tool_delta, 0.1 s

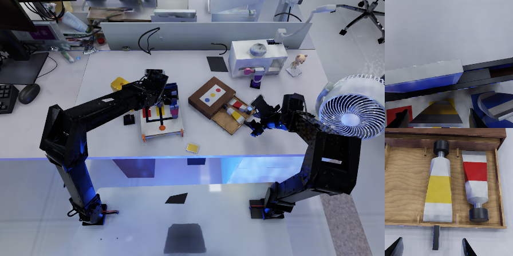R 243 770 460, -50 72 48, 69 0 73, 49. L -133 733 543, 0 79 62, 100 0 -1, 50. Camera 832, 1 88 48, 100 -1 0

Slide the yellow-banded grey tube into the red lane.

R500500500500500500501 L501501501499501500501
